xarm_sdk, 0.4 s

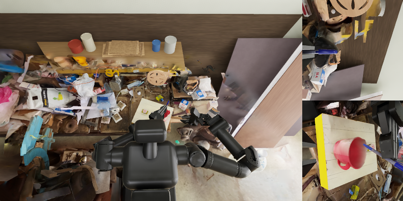R 324 -269 163, 31 70 -64, 91 -41 -1, 20. L 392 -126 234, 77 -64 7, -64 -77 2, 7. Camera -149 12 1321, 49 -3 -87, -2 -100 2
right.set_servo_cartesian([323.6, -268.5, 163.3, -179.5, -50.3, 65.6])
right.set_gripper_position(161)
left.set_servo_cartesian([391.5, -126.4, 233.9, 18.8, -85.6, 121.5])
left.set_gripper_position(56)

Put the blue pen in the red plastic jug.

right.set_gripper_position(158)
left.set_servo_cartesian([392.2, -126.1, 224.8, 18.5, -85.7, 121.8])
left.set_gripper_position(0)
